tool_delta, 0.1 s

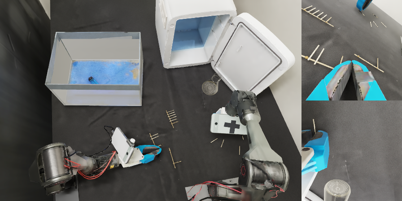R 330 946 261, -1 100 -2, -99 -1 11, 13. L 45 949 126, 84 46 28, 50 -46 -74, 0. Camera 968, 1 93 36, 100 -1 0

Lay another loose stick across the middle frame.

R494496503501499500501 L500500500500500500500
